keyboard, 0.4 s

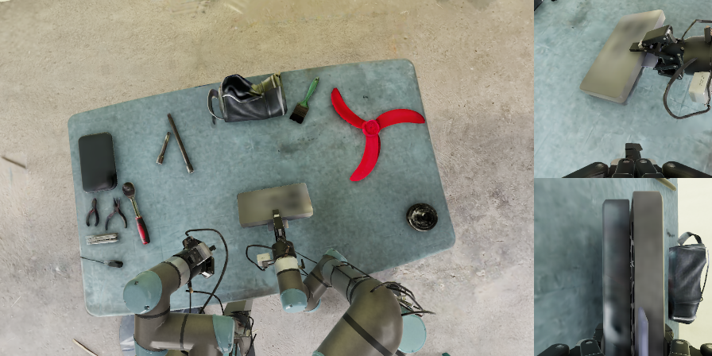R 32 1152 16, -15 52 84, -8 -85 52, 52. L -169 982 -84, 31 93 21, 57 0 -82, 0. Camera 1233, 0 99 13, 100 0 0

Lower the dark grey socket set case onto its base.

R> f3 s2 i2 x41
